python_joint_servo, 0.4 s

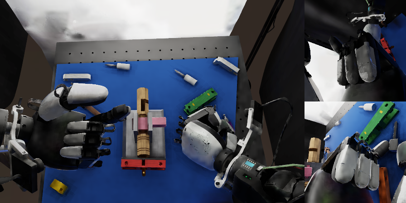R joints -49 -68 56 17 31 -157, 461 -132 11, 42 -17 -89, -38 -92 0, 12, tips 47 93 64, 49 54 69, 27 75 4, 40 74 -11, 54 71 -26. L joints 13 -44 61 118 -58 148, 374 69 283, 60 -71 37, -6 -50 -87, 37, tips 29 -107 73, 29 -46 75, 13 -73 13, 26 -76 -3, 41 -77 -15. Camera 174 17 684, 46 -1 -89, -2 -100 0
right.servo_j([-0.862, -1.184, 0.974, 0.294, 0.545, -2.734])
right.gripper.move(0.012)
right.move_thumb(0.047, 0.093, 0.064)
right.move_index(0.049, 0.054, 0.069)
right.move_middle(0.027, 0.075, 0.004)
right.move_ring(0.040, 0.074, -0.011)
right.move_little(0.054, 0.071, -0.026)
left.servo_j([0.219, -0.774, 1.061, 2.056, -1.010, 2.587])
left.gripper.move(0.037)
left.move_thumb(0.029, -0.107, 0.073)
left.move_index(0.029, -0.046, 0.075)
left.move_middle(0.013, -0.073, 0.013)
left.move_ring(0.026, -0.076, -0.003)
left.move_little(0.041, -0.077, -0.015)

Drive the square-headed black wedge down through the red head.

right.servo_j([-0.838, -1.157, 0.946, 0.322, 0.524, -2.756])
right.gripper.move(0.000)
left.gripper.move(0.042)
left.move_thumb(0.029, -0.106, 0.073)
left.move_index(0.029, -0.047, 0.075)
